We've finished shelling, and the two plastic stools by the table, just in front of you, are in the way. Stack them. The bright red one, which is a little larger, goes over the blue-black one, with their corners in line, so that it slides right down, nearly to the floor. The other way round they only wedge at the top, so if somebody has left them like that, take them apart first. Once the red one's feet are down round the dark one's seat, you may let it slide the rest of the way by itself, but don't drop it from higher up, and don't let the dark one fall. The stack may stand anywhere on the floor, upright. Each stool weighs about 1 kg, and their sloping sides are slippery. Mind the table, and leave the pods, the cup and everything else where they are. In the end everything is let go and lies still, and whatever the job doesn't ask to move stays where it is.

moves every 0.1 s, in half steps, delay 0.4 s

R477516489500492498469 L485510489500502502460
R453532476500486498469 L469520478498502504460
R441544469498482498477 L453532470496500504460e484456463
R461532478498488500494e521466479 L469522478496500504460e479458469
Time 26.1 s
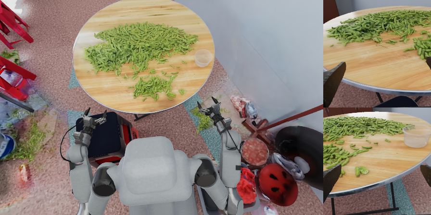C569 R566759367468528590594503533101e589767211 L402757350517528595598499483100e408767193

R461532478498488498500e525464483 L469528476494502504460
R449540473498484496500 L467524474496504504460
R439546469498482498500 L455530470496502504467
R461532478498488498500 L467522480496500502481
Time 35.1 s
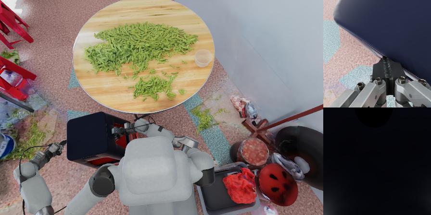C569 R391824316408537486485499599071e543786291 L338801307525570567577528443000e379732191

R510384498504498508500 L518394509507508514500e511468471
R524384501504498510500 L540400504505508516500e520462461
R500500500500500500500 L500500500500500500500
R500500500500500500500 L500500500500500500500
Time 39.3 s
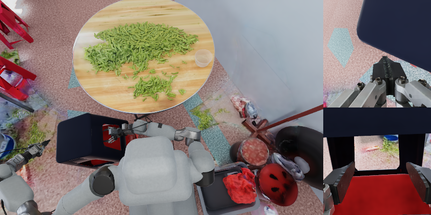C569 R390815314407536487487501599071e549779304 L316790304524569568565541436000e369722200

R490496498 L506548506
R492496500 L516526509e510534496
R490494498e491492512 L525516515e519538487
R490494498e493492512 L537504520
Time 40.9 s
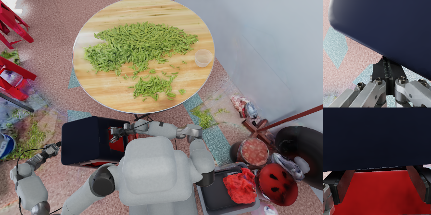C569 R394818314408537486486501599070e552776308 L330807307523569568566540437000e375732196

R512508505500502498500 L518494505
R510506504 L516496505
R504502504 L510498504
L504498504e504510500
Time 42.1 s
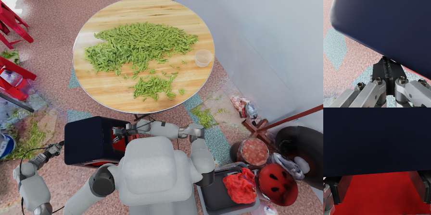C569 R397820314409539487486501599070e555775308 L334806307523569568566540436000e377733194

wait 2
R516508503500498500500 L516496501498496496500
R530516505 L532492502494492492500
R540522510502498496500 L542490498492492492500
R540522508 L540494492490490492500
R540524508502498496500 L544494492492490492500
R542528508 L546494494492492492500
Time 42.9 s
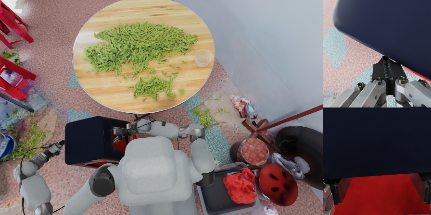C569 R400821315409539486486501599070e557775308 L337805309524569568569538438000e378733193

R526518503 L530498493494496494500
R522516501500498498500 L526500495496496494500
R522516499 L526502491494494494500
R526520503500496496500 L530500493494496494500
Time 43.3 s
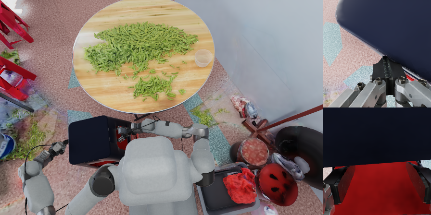C569 R406825317409540486485500599070e561774308 L343803308522571567575531442000e381732189

R518516501 L522504493496498496500
R512512501 L516506491496498498500
R514512499 L517506489494496498500
R518516499 L520504491494498496500
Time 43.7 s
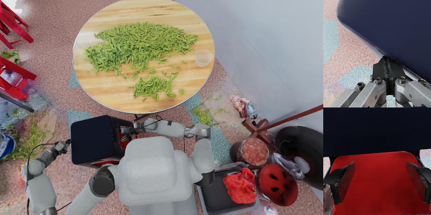C569 R411827318410541486484500599070e564774308 L348802309522572566578527444000e383732187

R516516497 L520504491494498496500
R516516497 L518506491494498496500
R514514497 L518506491496498496500
R510512494 L512506491
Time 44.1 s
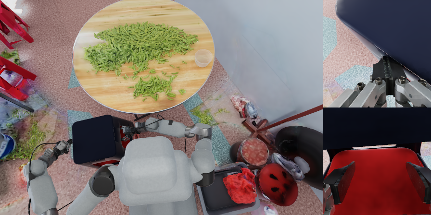C569 R413829319410542485483500599070e566773308 L351802309522573565580524446000e384732186

R506508494 L509506488
R504506492 L507508488
R504506494 L504508490
R502504494 L504508490
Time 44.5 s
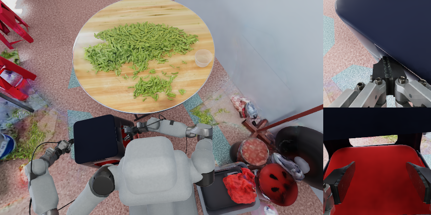C569 R415830319410542485484500599070e567773308 L353802309522573565582522447000e384732185

R500502496 L504508490
L504506492
L504506492
L504506492
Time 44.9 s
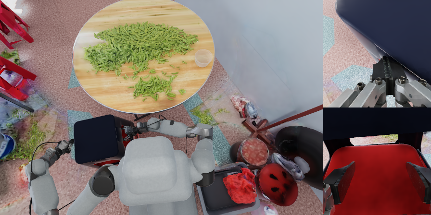C569 R416831319411542485483500599070e567773308 L353802309522573565582522447000e384732185

L504504494
L504504494
R496498496 L491504490
R494496492 L475504487
R491494490 L465504486
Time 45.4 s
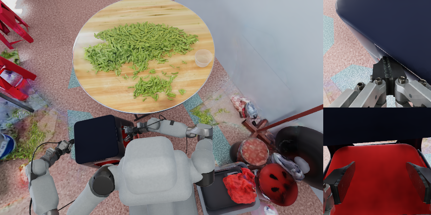C569 R416831318411542485483500599070e567773308 L353802309522573564582522447000e384731185

R489490489 L458502490
R490492492 L468500494
R490492492 L472502493
R490494492 L477502489
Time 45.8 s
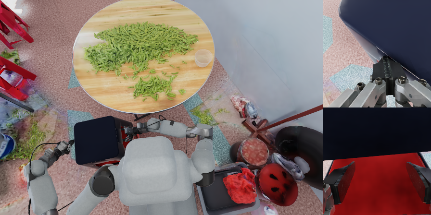C569 R415831318411543485483500599070e567773308 L351802307524573564581521446000e384731186

R488492491 L475502489
R490492494 L481502489
R492494496 L487502489
R492494494 L489504485
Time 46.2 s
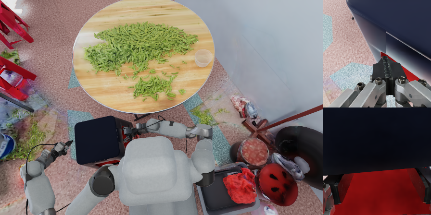C569 R414831316411543485483500599070e567773308 L347803305524574563581520445000e382731187

R490492494 L489506483
R490490494 L489506483
R490490494 L491504488
R492490494 L491504490
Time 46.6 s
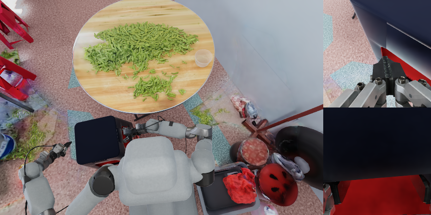C569 R414830316411543485483500599070e566773308 L346804303524573564581521445000e382731187

R492490494 L490504492
R492490496 L490504492
R492490496 L490504492
R492490496 L492504492
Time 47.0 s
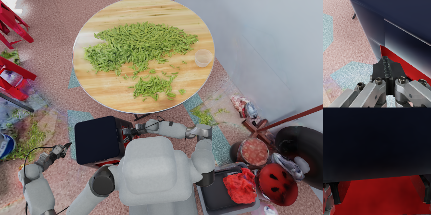C569 R413831316411543485484500599070e566774307 L345804302524573564581521446000e383731186

R494492496 L494502494
R496494500 L496502496
hold
hold
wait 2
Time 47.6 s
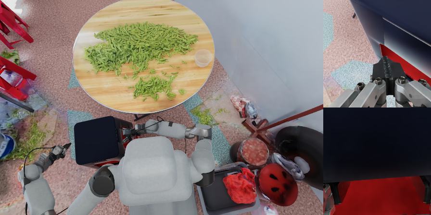C569 R413830315411543485483500599070e566774308 L344804301523573564582521446000e384731186

R506500504508496496500 L522504493501494488500
R510500504514494493500 L545510486501486476500
R508500504512496493500 L557510491501490478500
R504502502506498494500 L554506501501496488500
R498496500504498500500 L540498506502500494500
R494490498 L530498503500504496500
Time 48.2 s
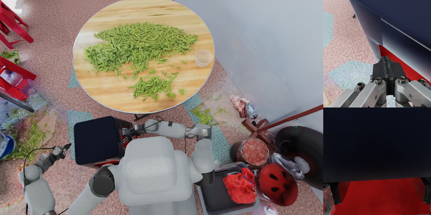C569 R413829315412544485481497598070e565773308 L346805300525572565585517449000e385731185

R488482495500498504500 L530498503500506494500
R484476491500498506500 L536498504500508494500
R482466491502498506500 L538490506502508492500
R480458491502498508500 L538484506502506490500
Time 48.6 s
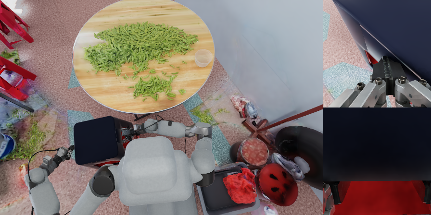C569 R413829315413547485480493598070e566772310 L353806299527570566588511453000e389733182

R483444489502498510500 L538470508504506490500
R484436491502498510500 L540458508507504488500
R486434491502498508500 L542450510507504488500
R486434491502498506500 L540448510507506488500
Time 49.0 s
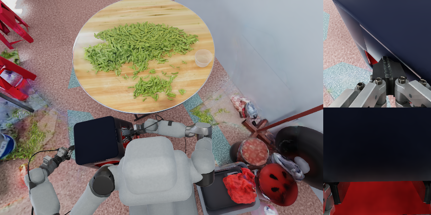C569 R413828315413547485480493598070e566771310 L353805299527569567588509454000e390733181

R489430489502498508500 L542442510509506488500
R489426489502498508500 L542440510511504487500
R491422488502498508500 L542434508511504485500
R493418486502500508500e510500496 L542430506509504484500
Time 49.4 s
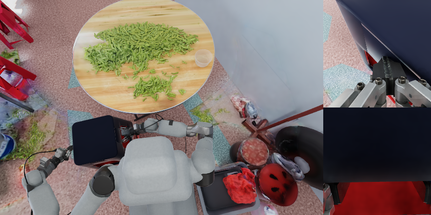C569 R413821315412546486480493598070e568770311 L354798298528566569590506457000e391732180

R495414482502500508500e512502493 L544424502511506487500e507476486
R497412480502500510500 L546422498511508487500e509472484
R503410474502500510500 L550422492511508485500
R509412470502500510500 L557418491511510485500
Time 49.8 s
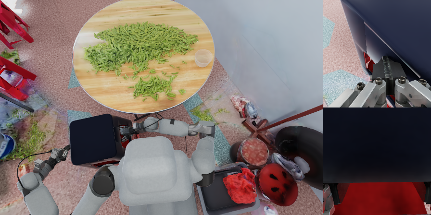C569 R413811314411544486481492598070e570769311 L355787298530560574592502461000e394731177

R521416471497500512500 L566418493507512486500e513466483
R529422471493500512500 L576420498505512486500e509454482
R537440476492500508500 L582436504503514486500
R537454482492500508500 L580450510501514488500
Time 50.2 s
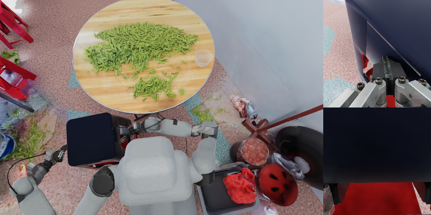C569 R415799311410542487482491598071e574768310 L357775296533554577592498462000e396728175

R531462487494500508500 L575458514500514490500
R515472489496500506500 L560472509502512494500e494464498
R513474489 L554480511500512492500e490460500
R514476491496498504500 L556484511498514490500
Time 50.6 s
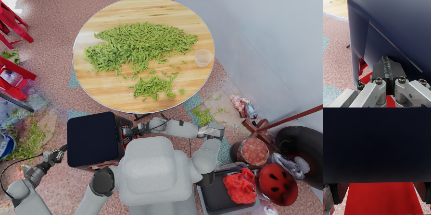C569 R422789308408538487484495599071e582766307 L365762295539549578591491460000e399721171

R516478493494500504500 L557480515500514492500
R512480491496500504500 L553480513500512492500
R508482490 L551482513500512492500e490476504
R506480492498498504500 L549484512502512494500e488472503
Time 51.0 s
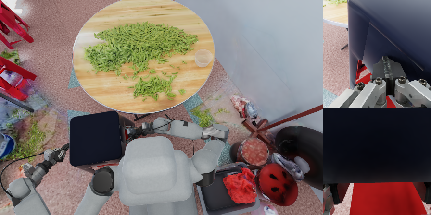C569 R427786308408536487485498599071e587765305 L370758296542549577590488458000e399716171

R506480492496498504500 L548488510500512494500
R508480490 L550486510500512492500
R504480492 L548484510502512494500
R500482490 L542488506502510494500
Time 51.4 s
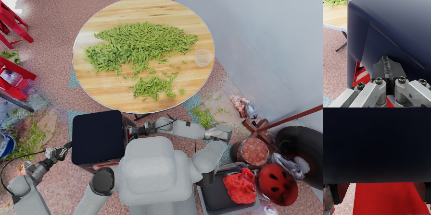C569 R431785308408536487486500599071e591764303 L374756297545548575589485456000e398714171

R496484490 L538490506502510496500e494486502
R494484490 L536490506502510496500e494486502
R494484490 L536492506502508496500
R494484490 L536492506502508494500
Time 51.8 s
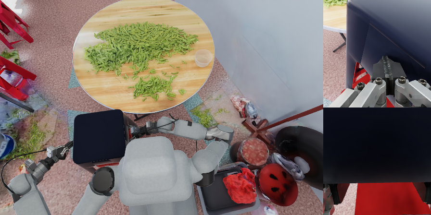C569 R433785308408536486486502599071e592763303 L376755298547547575588484455000e397712171

R494484490 L536492506502508494500
R494484490 L536492506502510496500
R494484490 L536492506502510496500
R521482489494500506500 L563486515508510490500
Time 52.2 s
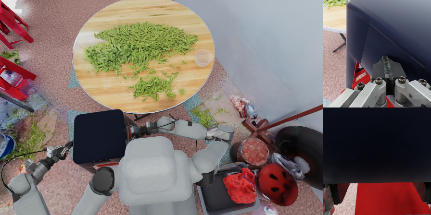C569 R433785308408536486486502599071e592763303 L376755298547547575588484455000e397710171

R547480490488502505500 L589478526517512485500
R562486493488504503500 L607476531521514483500
R560488497492504506500 L607478529521514487500
R560496497494502508500 L609484525518516491500
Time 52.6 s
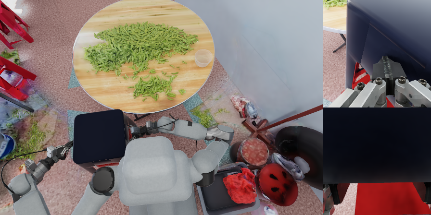C569 R434784308408536486486503599071e594762302 L377755298547547575588484455000e397711171

R558500499494500508500 L611486525518518491500
R558504499496500508500 L611488523516518493500
R556506499496500508500e538478454 L613490520516518495500
R558508497496500508500e534480454 L615490514516520497500
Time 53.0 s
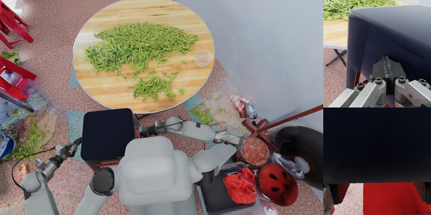C569 R448785308406533487490510599071e606756294 L391753303553534578585483450000e400716170

R556506497498500510500 L616492512516522497500
R556506497498500510500 L616492510518524499500
R556508495498500510500 L614494506518526499500
R556510495500500510500 L616494504516528501500
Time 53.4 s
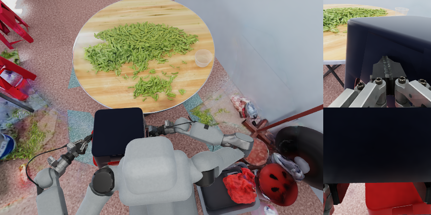C569 R459788310406530487491513599071e614751287 L404753307557527577582487444000e402719170

R554510497500500510500 L614496504516528503500
R554510497498500510500 L614496502516530503500
R554508497498500510500 L612498499514530503500
R554510497500500510500 L612500497512532505500
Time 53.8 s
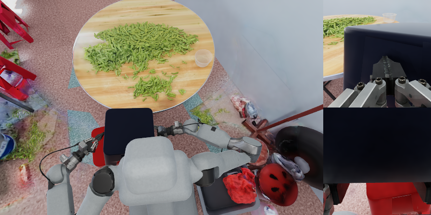C569 R473793311404526488491514599071e620745280 L419755309564520574576495435000e401724171

R554512497502500508500e509492476 L612502495512532505500
R552512497500498508500e507496478 L610502493510532502500
R552510499500498508500 L607504491508532502500
R552510499502500508500 L605508491504532504500
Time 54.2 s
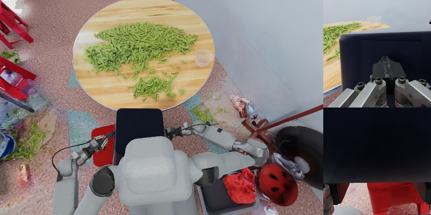C569 R486798311403522489492515599071e624740275 L434757311573518566566504425000e396728175

R552510499502500508500 L605508489502530502500e449526560
R550512498502498508500 L603510487502528502500e451524564
R550512498502498508500 L601510487502528502500
R550514498502498506500 L599514485498526504500
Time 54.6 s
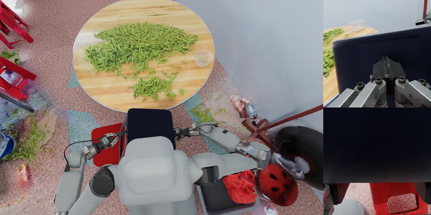C569 R499805312403521489492515599071e625737272 L450760313582518554553510416000e386731183

R550514496502498506500e497514482 L595516483498524504500
R522500495502498506500e497516482 L565506479498518500500
R512498501502500506500 L553508483498514500500
R516500505502500506500 L555512487498512502500
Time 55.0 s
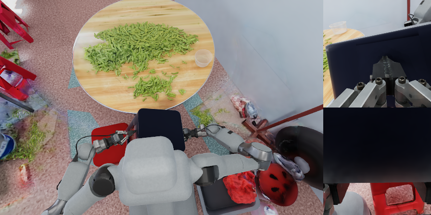C569 R515812313402520490493515599071e626736270 L467765314589521541539512409000e375735197

R520500505502498506500 L555518485498512504500
R502492504502500506500 L539506484498510500500
R496490504 L533504484498508500500
R498492504504498504500e495516488 L531510483498508500500
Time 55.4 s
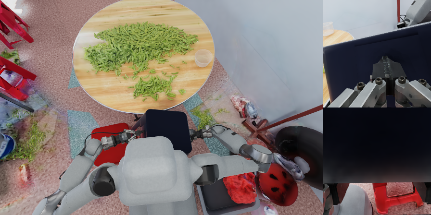C569 R523816312403520489492515599071e626737268 L476767314591523535533512406000e370736206

R498492504e495518488 L529512481498508500500
R492490506 L525508485498506500500
R490488506502500504500 L523508487
R492488506 L523506487
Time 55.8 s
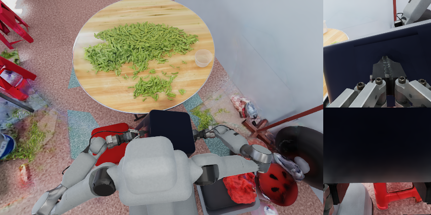C569 R529819312403522489492515599071e626738267 L481771313592524531529511405000e368738212

R492486506 L523508485498506500500
R494488506 L523508483498508500500
R488484507502500506500 L519504487498506500500
R482482505 L515500487
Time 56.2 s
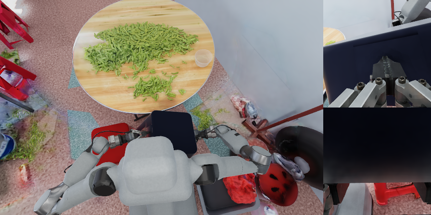C569 R531821312403523489492515599071e625739266 L483772313592525531529511405000e368740214

R478480505502500506500e496512492 L513498487
R478480505502500506500e496512492 L513496485
R478478507502500506500 L513494487
R478478505502500506500 L513494487
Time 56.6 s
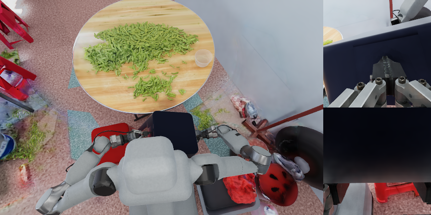C569 R533822312404524488492515599071e625739266 L485774313592526529527511404000e368742215

R478478505502500508500 L513494487
R478478505502500508500 L513494487
R478478507502500508500 L513494487
R478478507502500508500 L513494485
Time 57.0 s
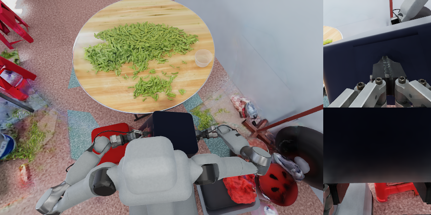C569 R533822312404524488492515599071e625740265 L485774313592526529527510404000e368742215

R478478507502500506500 L513494485
R478480507504500506500 L513494487
R478478507504500506500 L513494487
R478478505502500508500 L513494485
R478478505502498508500 L513496485
R478478505502498508500 L513494485
R478478505502500506500 L513494485
R478478505502500506500 L513496485
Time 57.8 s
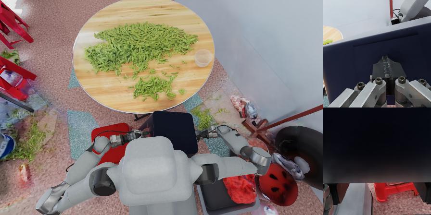C569 R533823312404524489492515599071e625740265 L485774313592526529528511404000e368742215

R478478505502500506500 L513496485
R478478505502500506500 L513496485
R478478505502500506500 L513496485
R482480503502500506500 L513494487
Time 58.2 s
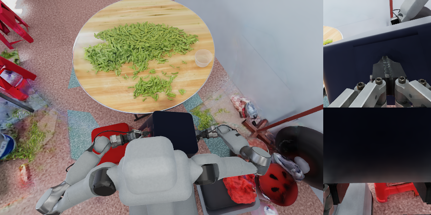C569 R533822312404524488492515599071e625740265 L485774313592526529528511404000e368742215

R484482503 L511494489
R492492506502498500500 L511514485
R502504506504496494500 L511534483500502500500
R494508508506496490500 L497552478500500498500
R480508509506496490500 L481556475
R468506506506496492500e496508494 L469562474500500496500
R460504506508498494500e494514492 L465560474502498498500
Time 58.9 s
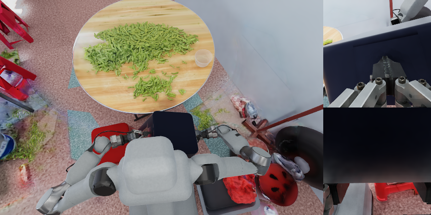C569 R534825312405527488492514599071e625740265 L485777313592526529527512405000e369743214

R464496504 L479536483
R462500502504500502500 L481536483
R456510504508498498500 L477542481504502498500
R460506504506498500500 L481540483
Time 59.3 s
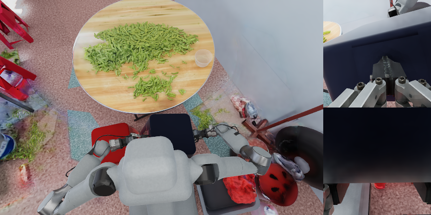C569 R533829313408536487490511599071e625740265 L480788311592524531529514405000e371743211

R462508506506498502500 L485544485500500500500
R460522508506498500500 L487550489504500502500
R462520506504500500500 L490544492
R463524514504500500500e476544495 L496540502502502502500
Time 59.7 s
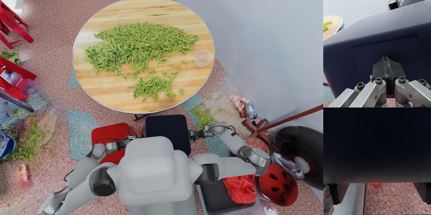C569 R529833314409540488491508599071e624743264 L473797309591525534531516406000e372743208

R463532524506500500500e468556496 L499544514504502504500
R463528524506502502500 L499544516504502506500e526542505
R466530530 L507540522504502506500e526546509
R468536540504502502500 L510540533502502506500
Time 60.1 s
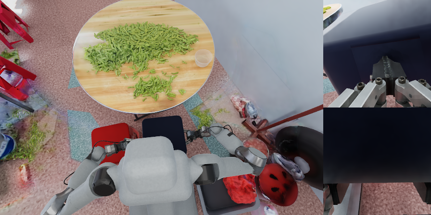C569 R525839315411544489490505599071e622747265 L467808308589528535532517407000e375746207

R468536544 L512536537502502506500
R472540537502500500500 L517544531502502508500
R474548531502498498500 L515558527500502510500
R477548525502498496500 L515558523500502510500
